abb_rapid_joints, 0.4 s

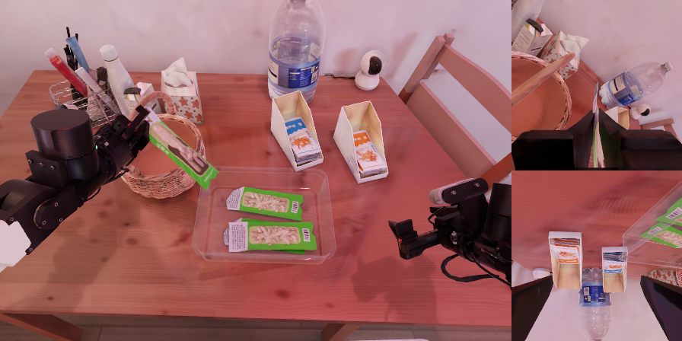R joints -14 47 37 -38 -24 -22, 253 -295 168, 67 22 -71, -30 95 1, 88. L joints -20 67 56 -7 -4 -51, 389 185 279, 90 -25 -36, 10 -68 73, 4. Camera -20 0 696, 59 -2 -80, -3 -100 0
T_ROB_R: MoveAbsJ [-14.2,46.6,36.5,-37.5,-23.8,-21.9], vmax, fine, tool0;
T_ROB_R: g_MoveTo 87.5;
T_ROB_L: MoveAbsJ [-20.1,67.1,55.9,-7.3,-4.5,-51.3], vmax, fine, tool0;
T_ROB_L: g_MoveTo 3.6;

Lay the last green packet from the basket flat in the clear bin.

T_ROB_R: g_MoveTo 87.4;
T_ROB_L: MoveAbsJ [-31.9,75.4,58.1,-11.1,-20.6,-71.3], vmax, fine, tool0;
T_ROB_L: g_MoveTo 0.0;
